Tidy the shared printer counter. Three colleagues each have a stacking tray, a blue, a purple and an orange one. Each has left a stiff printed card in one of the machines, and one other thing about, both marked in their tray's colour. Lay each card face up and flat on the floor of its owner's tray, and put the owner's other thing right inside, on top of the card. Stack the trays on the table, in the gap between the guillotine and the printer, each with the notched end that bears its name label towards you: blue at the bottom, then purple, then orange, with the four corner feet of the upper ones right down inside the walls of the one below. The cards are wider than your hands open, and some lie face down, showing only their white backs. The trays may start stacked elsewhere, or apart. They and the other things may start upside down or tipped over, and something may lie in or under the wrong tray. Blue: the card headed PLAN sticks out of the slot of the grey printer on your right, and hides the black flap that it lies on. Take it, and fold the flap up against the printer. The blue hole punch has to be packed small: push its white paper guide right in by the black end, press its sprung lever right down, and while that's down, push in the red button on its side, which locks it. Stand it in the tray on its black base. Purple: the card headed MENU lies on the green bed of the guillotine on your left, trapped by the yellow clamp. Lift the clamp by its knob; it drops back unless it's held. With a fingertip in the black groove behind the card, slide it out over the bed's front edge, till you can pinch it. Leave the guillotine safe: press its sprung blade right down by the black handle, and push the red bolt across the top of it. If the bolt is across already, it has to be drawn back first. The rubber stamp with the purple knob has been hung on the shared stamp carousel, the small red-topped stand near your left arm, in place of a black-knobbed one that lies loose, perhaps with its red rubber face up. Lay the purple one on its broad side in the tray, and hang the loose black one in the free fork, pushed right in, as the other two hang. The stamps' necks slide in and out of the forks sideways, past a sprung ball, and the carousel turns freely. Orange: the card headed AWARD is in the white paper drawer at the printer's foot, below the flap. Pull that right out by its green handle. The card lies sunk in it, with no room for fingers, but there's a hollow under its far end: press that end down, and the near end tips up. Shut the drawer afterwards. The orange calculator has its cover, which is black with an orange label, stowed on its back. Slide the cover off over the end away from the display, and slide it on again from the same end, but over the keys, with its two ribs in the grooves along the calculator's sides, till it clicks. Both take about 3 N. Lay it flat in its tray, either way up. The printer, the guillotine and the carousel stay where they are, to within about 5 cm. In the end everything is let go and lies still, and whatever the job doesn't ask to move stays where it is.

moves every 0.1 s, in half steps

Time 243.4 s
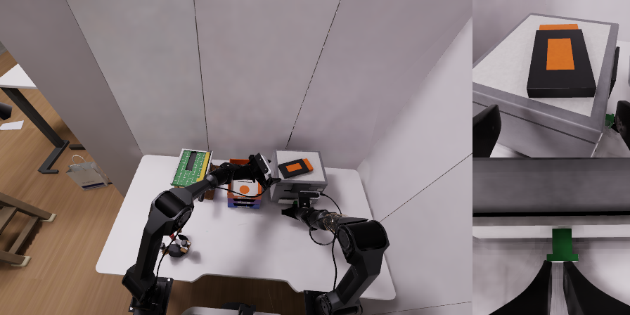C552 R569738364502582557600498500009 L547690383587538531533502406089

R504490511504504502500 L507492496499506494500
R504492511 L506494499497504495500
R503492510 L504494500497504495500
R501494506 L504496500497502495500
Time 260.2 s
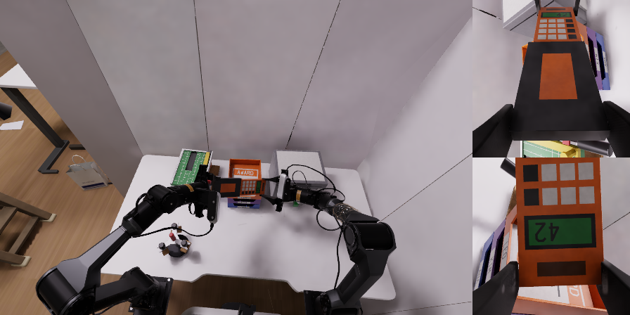C552 R528698366414530540510432573060 L491669347555565552491567426067

L507508503
L507506503
L507508503
L507508503
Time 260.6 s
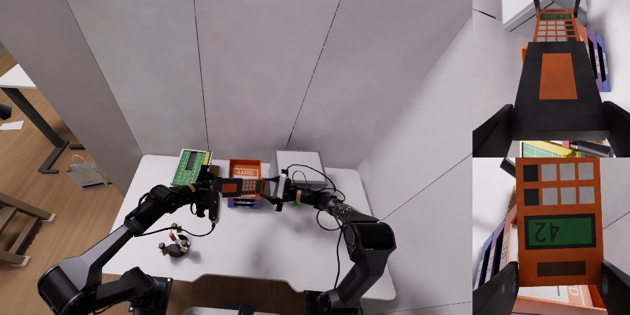C552 R528698366414530541510432573060 L492670347555565552491567426067

L508508505
L508508505
L508508505
L509508504
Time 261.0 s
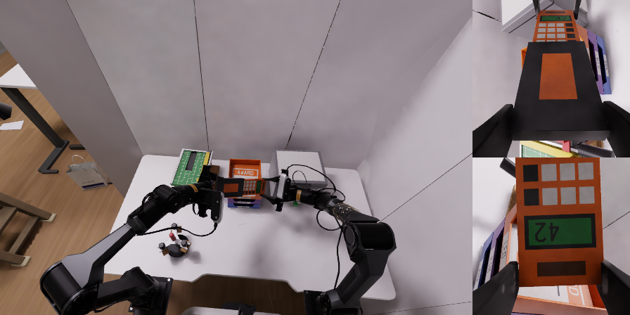C552 R528698366414530541510432573060 L494670347555565552491567426067

L509508504
L508508505501498502490
L505506504
L501504502
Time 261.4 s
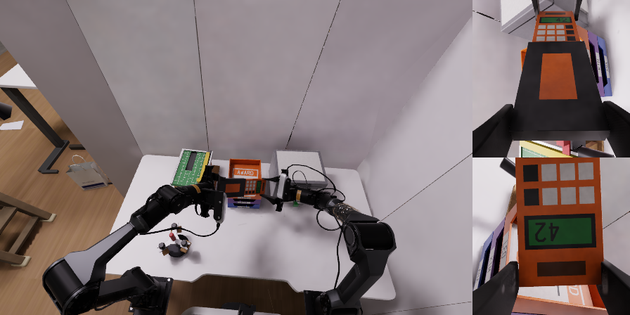C552 R528698366414530541510432573060 L495671348555565553491567426067

hold
hold
hold
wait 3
L504504502
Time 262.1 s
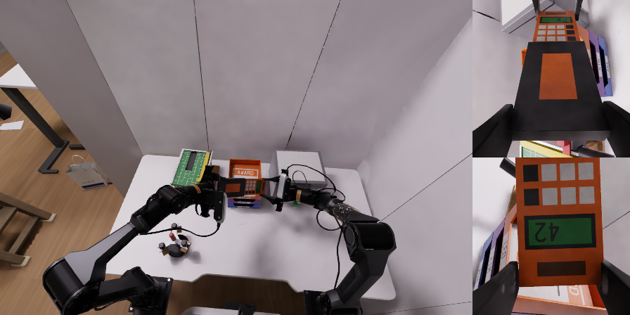C552 R528698366414530541511432573060 L495672348554565553491567427067

L507508503
L513510506
L520514509
L525518511
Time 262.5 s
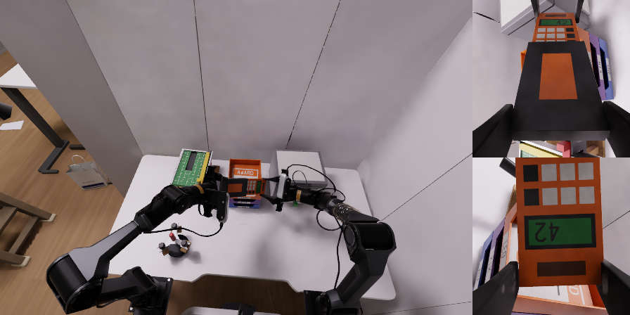C552 R528698366414531541511432573060 L497673349554565553491567427067

L530518512
L534520514
L539520514
L539520514
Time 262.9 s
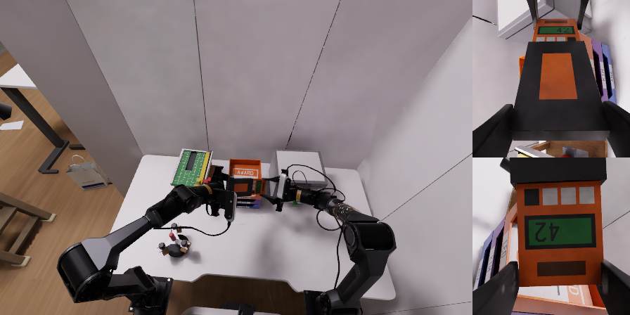C552 R528698366414531541510432573060 L503677351554565553491567427067

L536520513
L533518513
L530516512
L527514510
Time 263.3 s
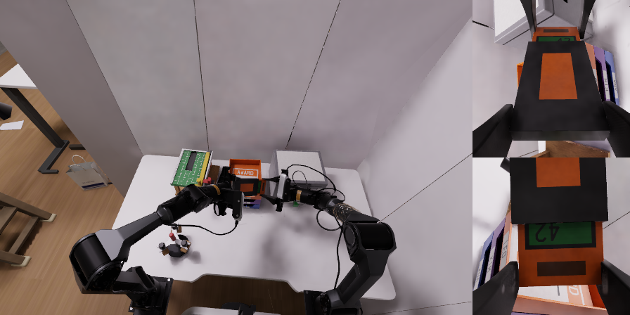C552 R528698366414531541510432573060 L509680354554565553491567427067

L524512509
L519510508
L516508507
L515506505
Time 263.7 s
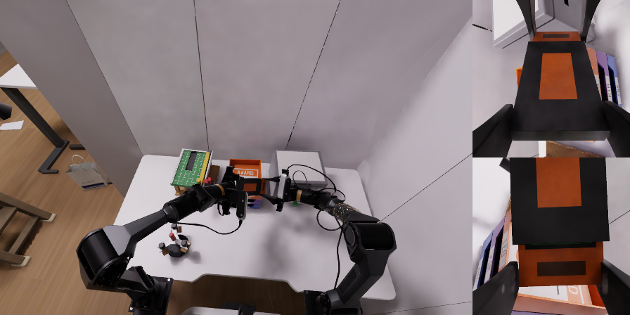C552 R529698366414531541510432573060 L512682355554565553491568427067

L514508503
L512508504
R496500498 L511508503
R493500497 L511508503
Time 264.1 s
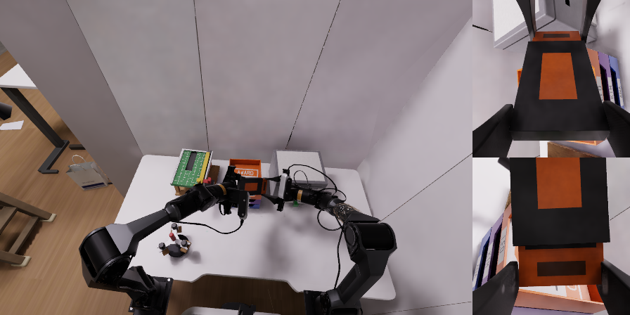C552 R530698366415531542511432572060 L513682356554565554491568427067

R493498497 L508508502
R492498495 L509506499
R492498495 L509506499
R492498495 L507506500
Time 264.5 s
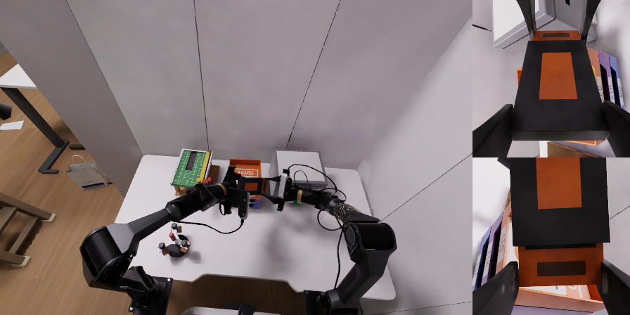C552 R530698367415531542511432572060 L513682356554565554491568427067

R492498495 L507504500
R492498495 L506504499
hold
hold
hold
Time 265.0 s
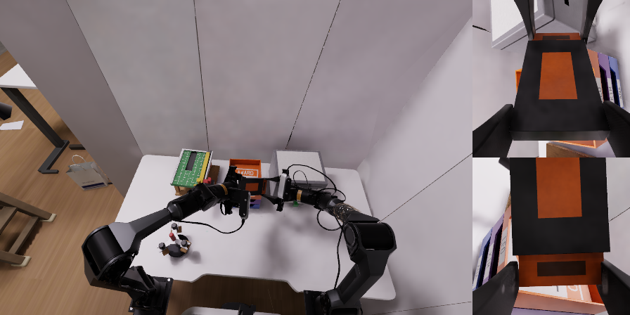C552 R529698366415531542511432573060 L513683356553565554491568427067

L501500497499500498522
L501500497499500498522
L502500499499500498518
R515508510500504496490 L496492500
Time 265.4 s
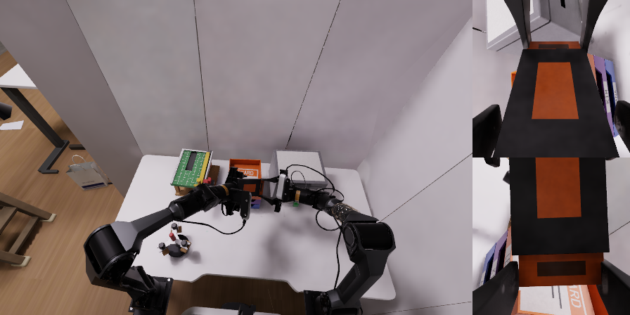C552 R526696364412528538510433573060 L514684355554566552491566426088

R523514514499508491490 L494490501
R520512514500508493490 L495492503
R516512511500506493490 L495492503
R511508507501502495490 L473478493
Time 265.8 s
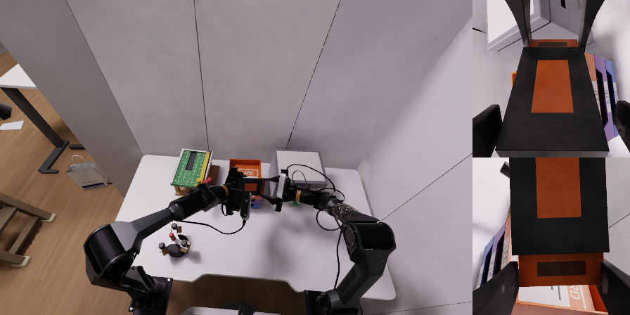C552 R528698365413530540511433574060 L514684355554566552491567426088

R507504503 L450466483
L416464485496488498500
L394470491488476496500
R476506519491518493490 L366480501479454489500
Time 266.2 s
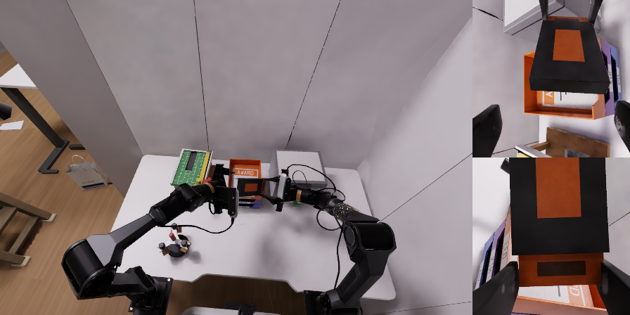C552 R528698365414530540510433573060 L504677354553563556497567426088

R452512536484536489490 L345486509473438481500
R438516541471556487490 L333492504469426475500
R437514535463566489490 L327496496469422472500
R454512525458572492490 L329502479470418469500
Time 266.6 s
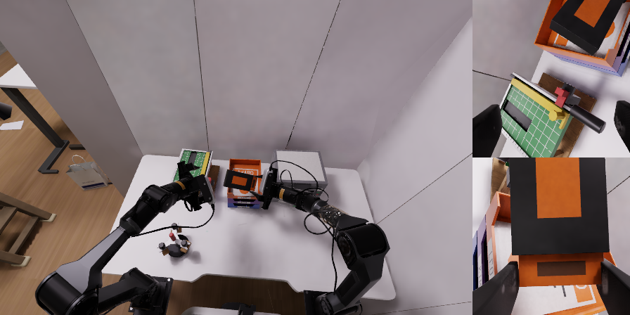C552 R518702372432546557525442577060 L474671358536565567541553426088

R468510517456574496490 L331506466472414465500
R482506509456574501490 L337510446475410462500
R490504503456574505490 L339514433475406459500
R497502502457572509490 L350522417479402457500
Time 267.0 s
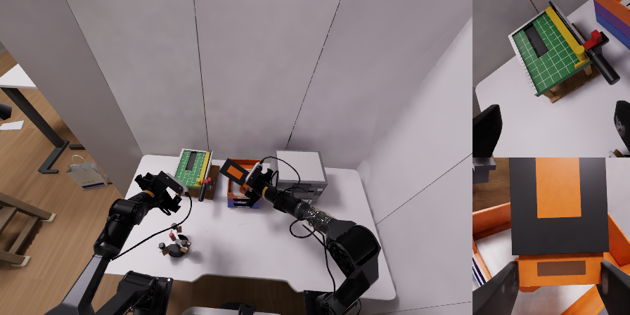C552 R515703375459561568557459571060 L445670351514567573583532455088

R499506498455570511490 L358526406483398456500
R497512495453568512490 L382532400488402456500
R496510493454568513490 L398534400490408459500
R492508491455568515490 L429530419493430469500
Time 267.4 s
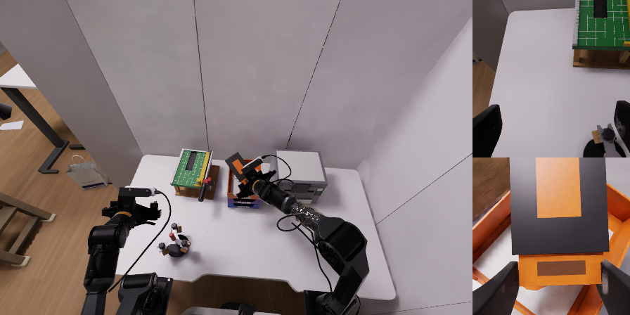C552 R514703376479574564581476554060 L426672339493569572600510500088

R489508490456568517490 L451526438496448477500
R487508489456568517490 L478520464495472487500
R486510488456568517490 L493514481495486491500
R487510487461556512490 L498510489495496496500
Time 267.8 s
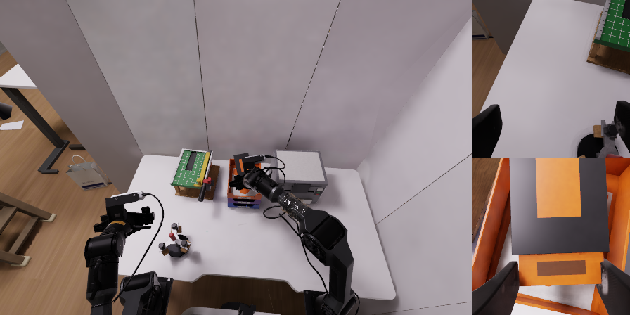C552 R513703377494586550598495521060 L419674332484570570598500522088

R488510484467546508490 L498510492
R492508486479526503490 L498510492494500501500
R497504490491512501490 L501510495494500501500
R499502494 L500508496
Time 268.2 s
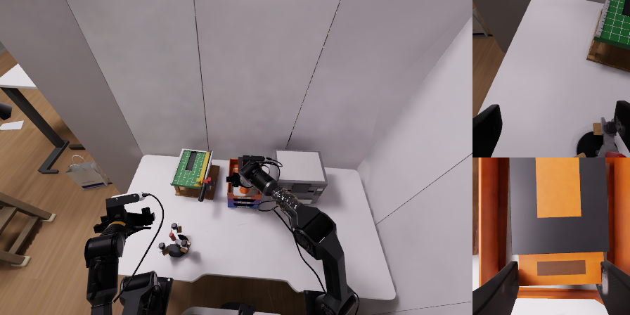C552 R511704376499592538600501501060 L419675331484571569597500522088

R500502496 L495506496
R500500496 L496504498
R498500497
hold
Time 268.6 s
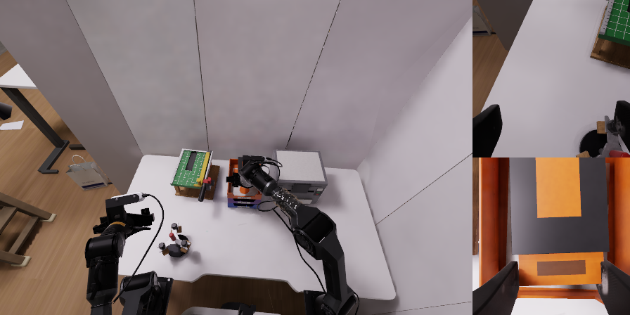C552 R511704376499592538600501501060 L418675331483571568597501523088

hold
hold
hold
hold
hold
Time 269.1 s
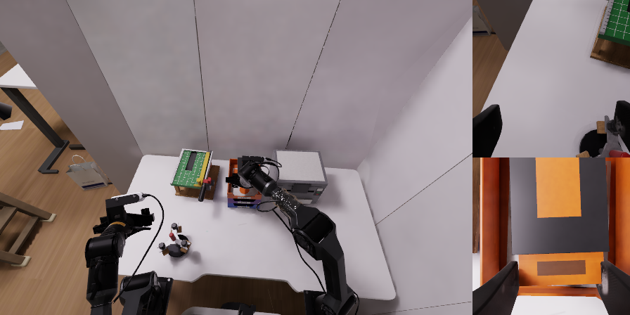C552 R511704375499592538600501501060 L418675331483571568597501523088

hold
hold
hold
R500524500497500499490
R498548501496500500490
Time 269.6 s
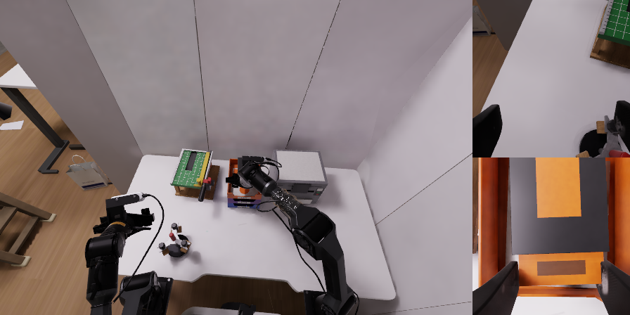C552 R511705375499592538600500501060 L418675331483571568597501523088

R498562501494500501490
R498566501
R499554503
R498540504
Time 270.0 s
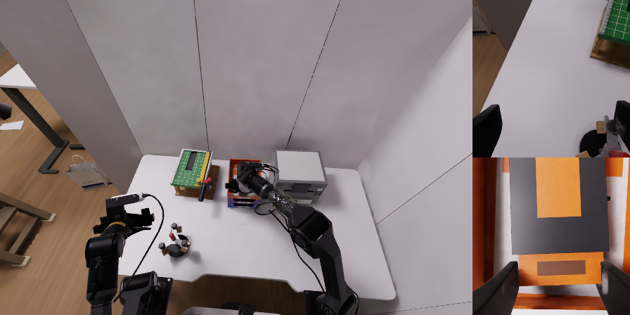C552 R510715374500594535600499502060 L418675331483571568597501523088

R499524505
R500512504
R503506505
R503504505
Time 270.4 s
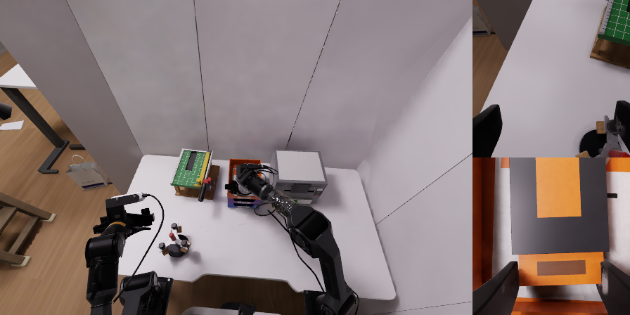C552 R510717374499594535600500502060 L418675331483571568597501523088

R503504505498500501515
R503504505498500501515
R503502505501500502512
R503506501
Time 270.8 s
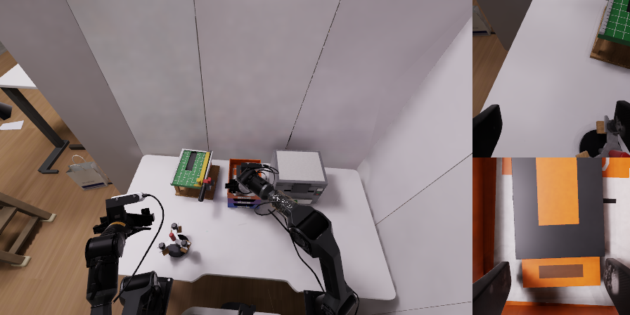C552 R510716376498593536600501502073 L418675331483571568597501523088

R501506497
R504506495
R504504495
R504504495
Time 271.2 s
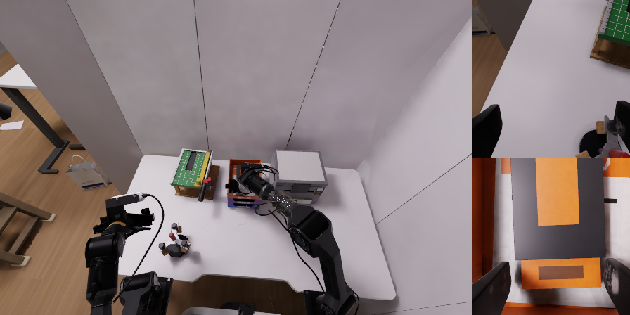C552 R510717375498593536600501502073 L418675331483571568597501523088

hold
hold
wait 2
R499468498
R500438496
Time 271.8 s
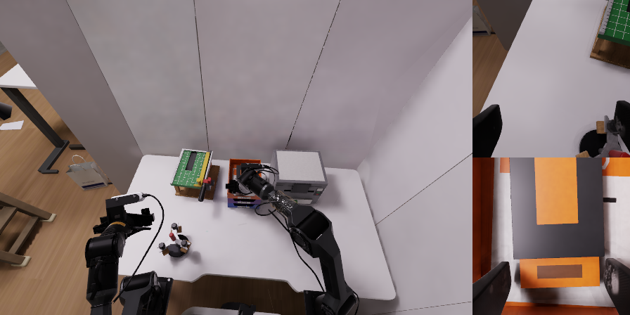C552 R510716375499593536600501502073 L418675331483571568597501523088

R522410498500502500500
R541396499499504503500
R585398498503508505500
R621404500504510507500
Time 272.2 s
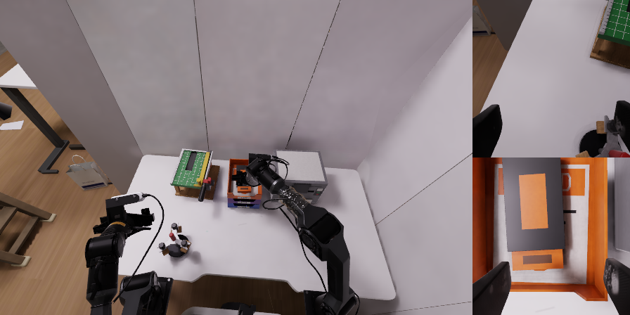C552 R519699375498593537600502499073 L418675331483571568597501523088

R644412491507510508500
R649422481507510508500
R646428464509510507500
R642432457513510506500
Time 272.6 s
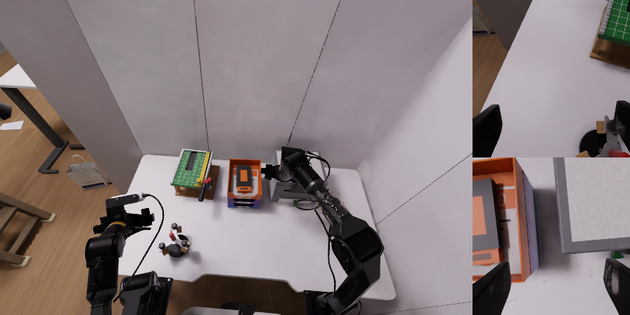C552 R546685372498591541599506492073 L418675331483571568597501523088

R637438444515510505500
R635444433516510504500
R628452419516512504500
R624460407517512501500
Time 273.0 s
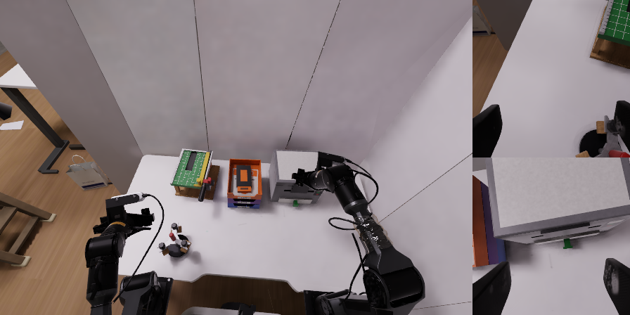C552 R567676361499588548599509486073 L418675331483571568597501523088

R614472395521514499500
R607480383521514497500
R592496373524516493500
R582506365524518490500
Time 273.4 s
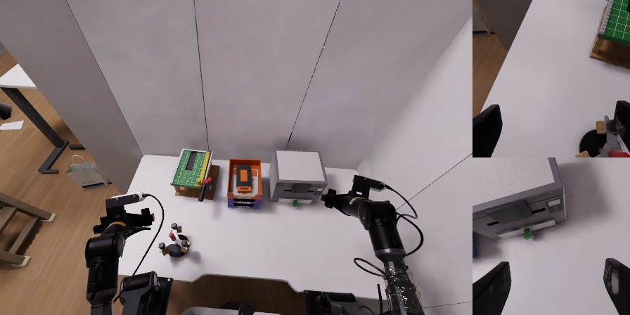C552 R587672340506582557597509477073 L418675331483571568597501523088

R561522373523518488500
R546532382522518487500
R528532414518514487500
R516526441514510489500
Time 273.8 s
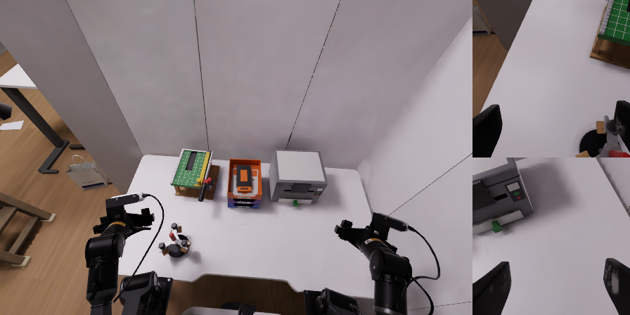C552 R597677317520572566594504466073 L418675331483571568597501523088

R506512475509504495500
R501502495
R499496505
R500496507
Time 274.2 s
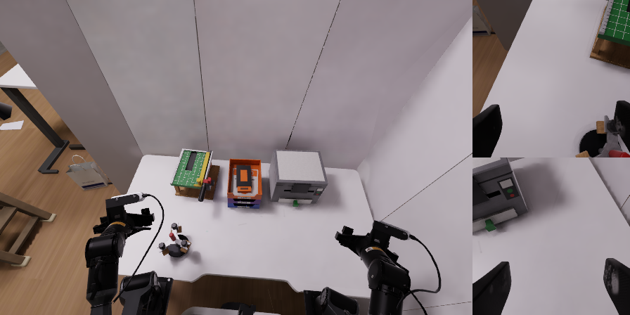C552 R598678314522571567594503465073 L418675331483571568597501523088

R500496507
R500496507
R499498505
R499498503
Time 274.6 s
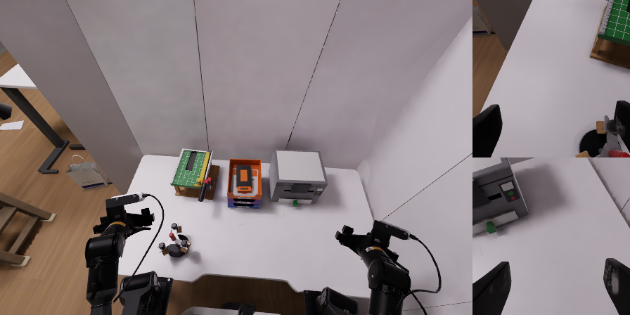C552 R598678315523570568594504465073 L418675331483571568597501523088

hold
hold
hold
hold
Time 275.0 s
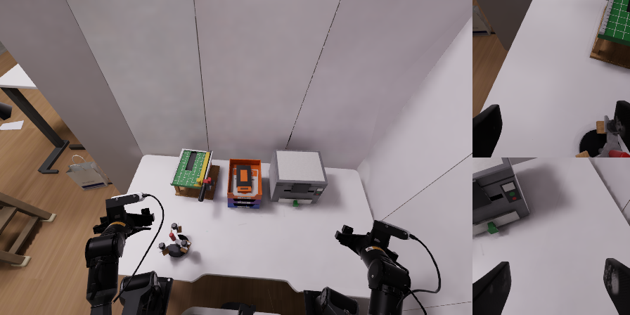C552 R598678315522570568594504465073 L418675331483571568597501523088

hold
hold
hold
hold
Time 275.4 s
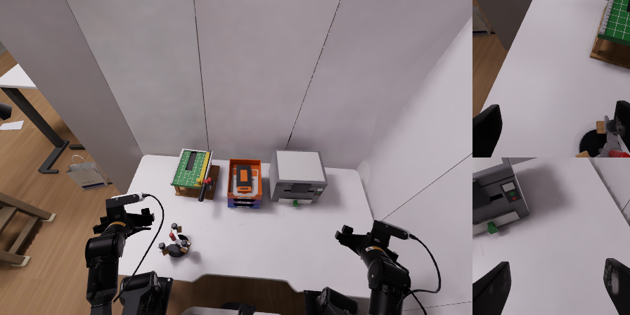C552 R598678315522570568594504465073 L418675331483571568597501523088

hold
hold
hold
hold
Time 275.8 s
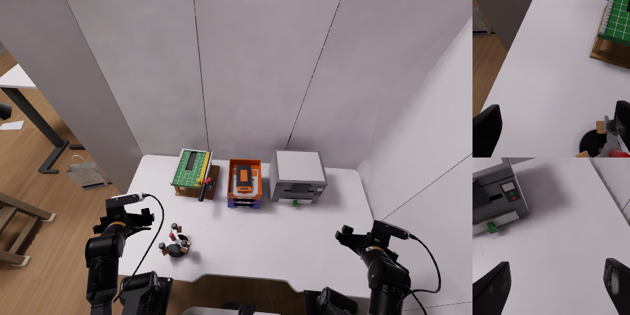C552 R598678315522570568594504465073 L418675331483571568597501523088

hold
hold
hold
hold
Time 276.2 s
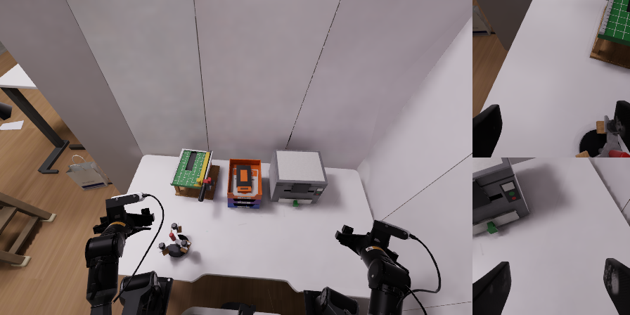C552 R598678315522570568594504465073 L418675331483571568597501523088

done
